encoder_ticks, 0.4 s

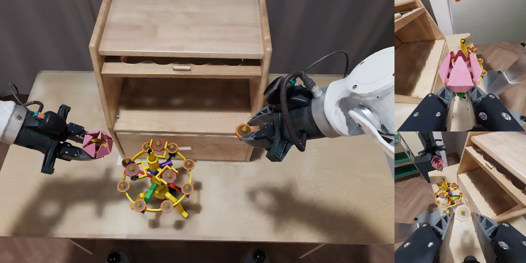R joints 32 -14 -15 -116 71 53 44, 393 -142 365, 27 58 -77, 91 -42 0, 34. L joints -10 -21 19 -93 -53 2 -67, 410 175 262, 0 -75 -66, -100 6 -7, 19. Camera 94 -45 861, 52 -1 -85, -1 -100 0
2406,1892,1876,726,2853,2654,2549,34,1938,1814,2259,995,1446,2066,1284,19

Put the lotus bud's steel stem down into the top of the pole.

2463,1887,1815,727,2867,2644,2545,0,1939,1829,2240,936,1368,2095,1339,0
